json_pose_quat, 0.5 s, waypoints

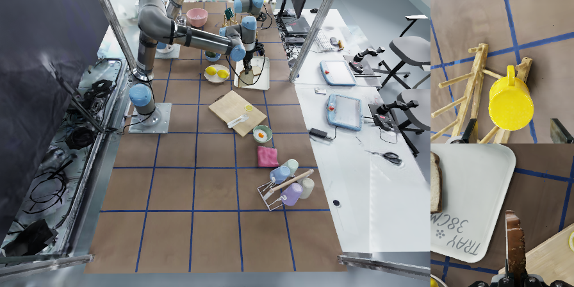R 633 -124 179, 10 0 -99, 19 -98 2, 9. L 709 435 148, 0 51 -86, -21 -84 -50, 78. Camera 423 -1126 1010, 1 49 -87, 100 0 1
{"right": {"position": [0.633, -0.124, 0.179], "rotation": [0.007, 0.994, 0.098, 0.051], "gripper": 0.009}, "left": {"position": [0.709, 0.435, 0.148], "rotation": [0.263, -0.959, 0.100, 0.027], "gripper": 0.078}}

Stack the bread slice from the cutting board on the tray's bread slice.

{"right": {"position": [0.708, -0.018, 0.174], "rotation": [0.040, 0.884, 0.458, 0.085], "gripper": 0.008}, "left": {"rotation": [0.263, -0.959, 0.099, 0.027]}}
